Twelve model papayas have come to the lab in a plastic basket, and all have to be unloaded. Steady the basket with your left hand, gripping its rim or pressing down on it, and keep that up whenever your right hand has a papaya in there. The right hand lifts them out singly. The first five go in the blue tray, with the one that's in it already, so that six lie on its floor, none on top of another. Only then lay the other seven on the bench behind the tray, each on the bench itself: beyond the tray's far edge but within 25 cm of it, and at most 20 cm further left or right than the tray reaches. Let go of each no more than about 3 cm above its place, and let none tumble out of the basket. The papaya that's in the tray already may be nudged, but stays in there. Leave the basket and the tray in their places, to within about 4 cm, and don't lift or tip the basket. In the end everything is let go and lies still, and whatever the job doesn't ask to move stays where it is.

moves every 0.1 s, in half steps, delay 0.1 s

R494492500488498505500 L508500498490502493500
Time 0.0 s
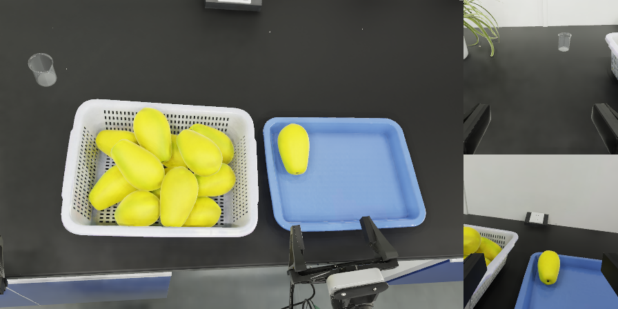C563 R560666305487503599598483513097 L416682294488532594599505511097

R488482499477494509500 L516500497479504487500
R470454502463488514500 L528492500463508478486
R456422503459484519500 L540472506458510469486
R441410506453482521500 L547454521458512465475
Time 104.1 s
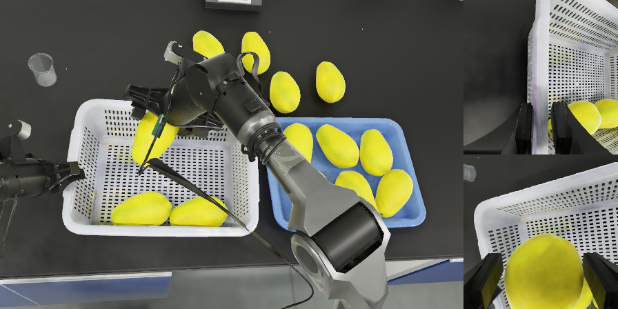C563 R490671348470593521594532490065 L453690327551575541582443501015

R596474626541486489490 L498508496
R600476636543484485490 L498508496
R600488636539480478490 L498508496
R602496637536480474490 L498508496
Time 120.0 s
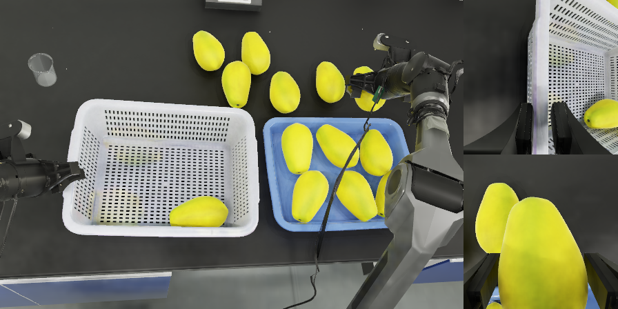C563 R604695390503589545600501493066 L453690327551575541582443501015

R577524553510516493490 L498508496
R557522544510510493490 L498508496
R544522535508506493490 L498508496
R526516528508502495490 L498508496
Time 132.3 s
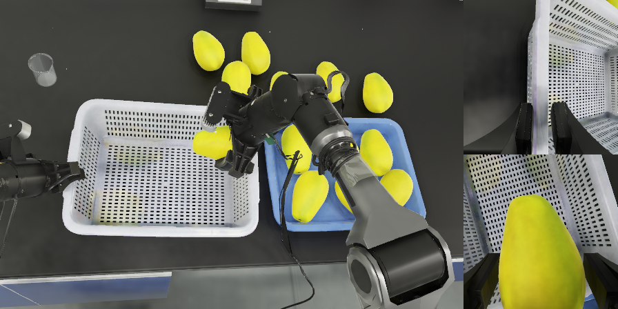C563 R520676340466593512522496597065 L453690327551575541582443501015

R503490508 L498508496
R502492506 L498508496
R502494504 L498508496
R500496502 L498508496
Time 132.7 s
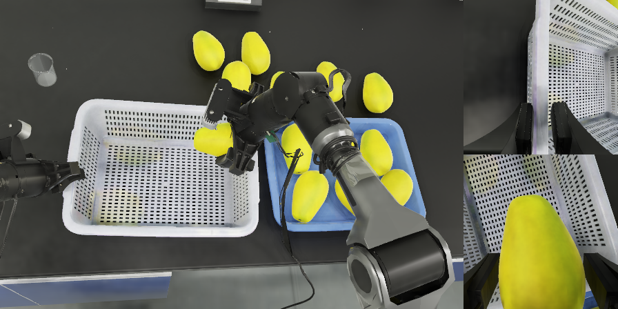C563 R520675341466593513523494597065 L453690327551575541582443501015

L498508496
L498508496
L498508496
R521498509500508500490 L500504498
R545496521500516500490 L500500500500500500490
R586492541504534502490
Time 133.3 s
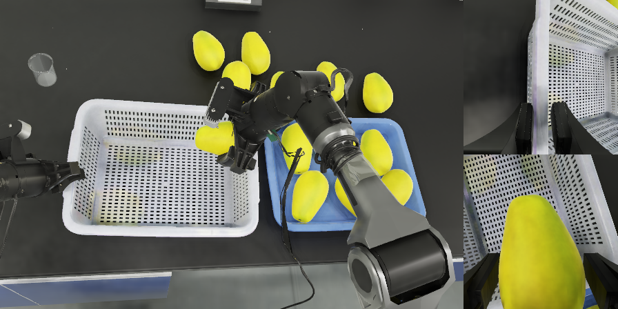C563 R522675342466593514525494597065 L453690327551575541582443501015

R615488555508546504490
R634484564512558505490
R642488569514562507490
R644490569514564507490
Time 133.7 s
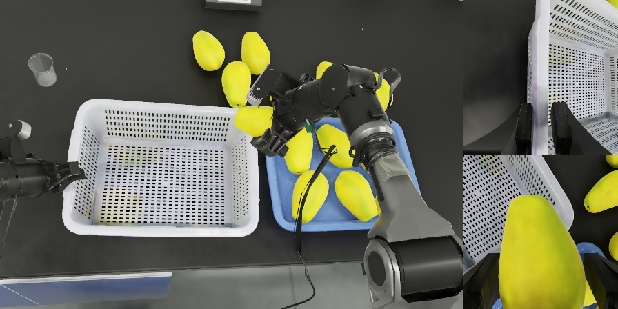C563 R541673351470592526550492586065 L453690327551575541582443501015

R646492571516564507490
R648496573518564507490
R649500579520564505490
R651506580520560505490 L500500500500500500531
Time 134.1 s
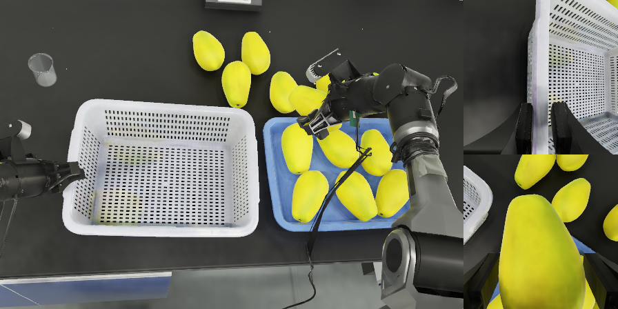C563 R565672361479589541578490562065 L453690327551575541582443501015

R651510582522558503490 L500500500500500500531
R651514580524556503490 L500498500500500500523
R651516580524554501490 L502488506
R651520580526550502490 L496476494500500498500
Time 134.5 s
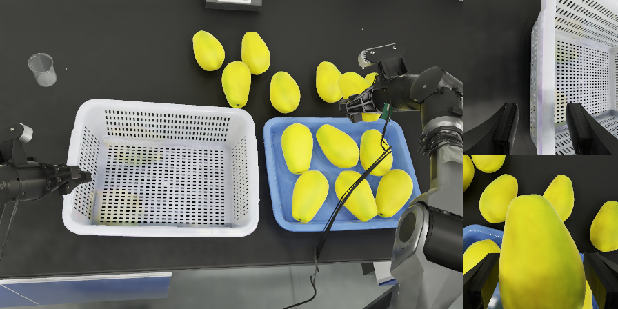C563 R592677373493585553595490529065 L453692326551577539583445500044

R651522578526548500490 L491466479498504498500
R650526575528546500490 L478446461496508498500
R646526575528544498490 L465432450496510496500
R636522571528540498490 L445424450500504496500
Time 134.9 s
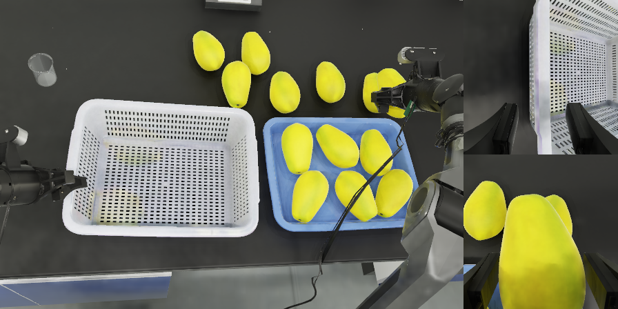C563 R613686382504581558599490507065 L451687321552577536583445498044

R628516566526536498490 L431422454502498498500
R614508561524528495490 L434436470504492498500
R603502556522524493490 L445450483506488498500
R587494551521518491490 L468468494504490498500
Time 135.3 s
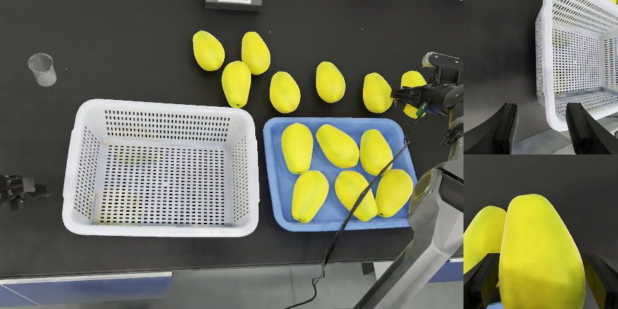C563 R632698391513579561599493488065 L440677314552577537583445498044

R577488549519514491490 L486480501502492496500
R561486544517510489490 L496486506500496496500
R548486539515506489490 L500488508500496496500
R532482534513504489490 L500488508502496496500
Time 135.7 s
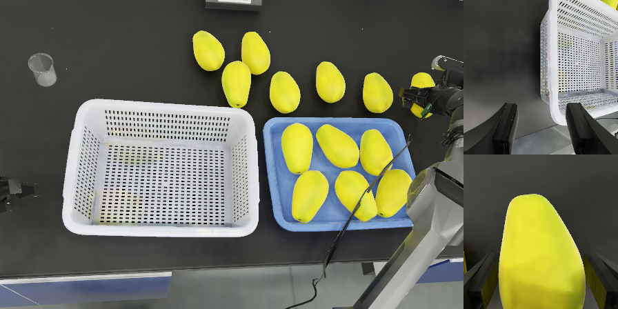C563 R643707397517577562598494481065 L438675313551577539584445499044

R522476531513502489490 L500490508502496496500
R516474525511502491490 L500492506
R513480521508500493490 L502492506
R509480515508500493520 L502494504
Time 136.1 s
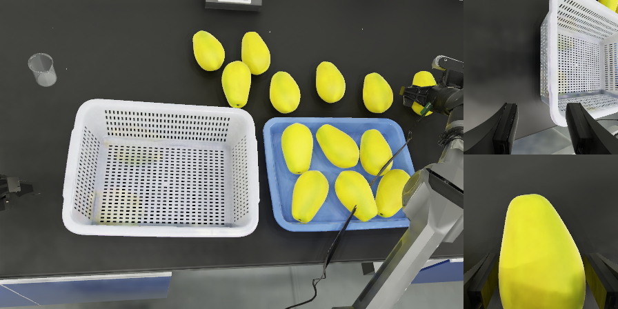C563 R645708400518575564598493480065 L437674313550577540584445500044

R505480510506500492520 L502496502
R505478508506502492513
R507460512509502491500
R509450513511502491500
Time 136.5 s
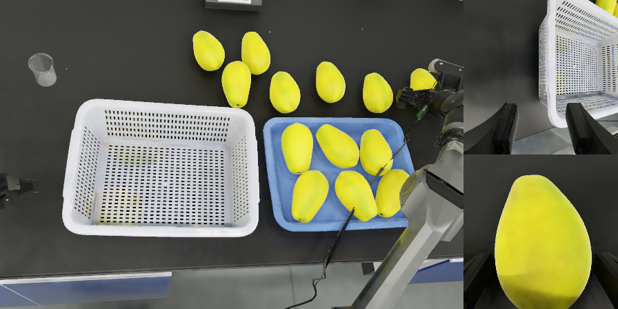C563 R645712400517576562598495480084 L438674314551576540583444500044

R511450513511500489500
R508436502511500491500
R502428492508502493500
R478418471506504496500
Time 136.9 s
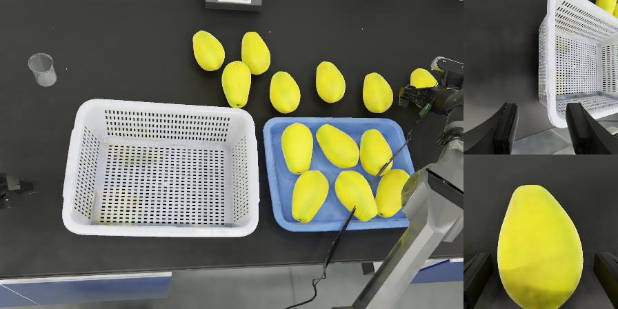C563 R645706399519575564598492479084 L438674314551576541583444500044

R455414457
R425406445502504500500
R399398446502504502500
R381400445502504504500
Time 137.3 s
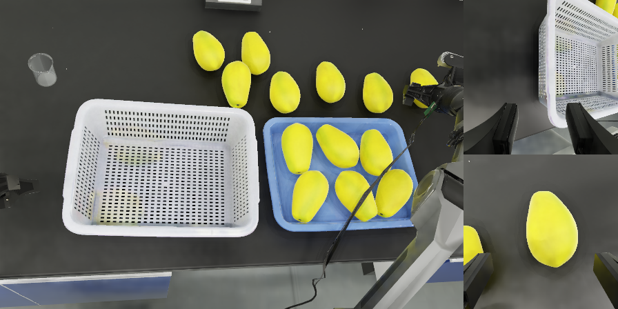C563 R637694391520575563597493478084 L438674314551576541583444500044

R375406444500504504500
R377414444500502506505
R377422442498502506505
R376430438496500506508
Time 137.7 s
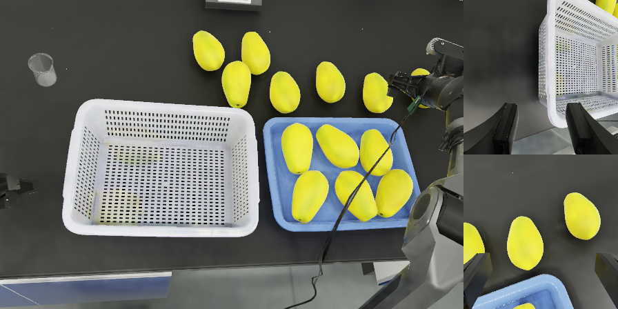C563 R617675381519575564597495476087 L438674314551576541583444500044

R376434438494498506506
R379436442494494506505
R381440447496492506500
R406458462496490504500
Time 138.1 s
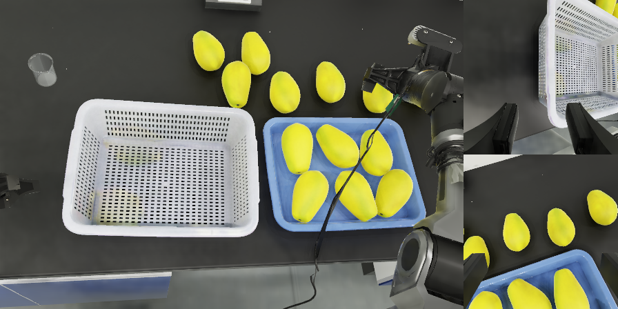C563 R592656370515574565598499479096 L438674314551576541583444500044

R427474475496490500500
R464502492494494500500
R488520503492498498500
R502530508492500498500
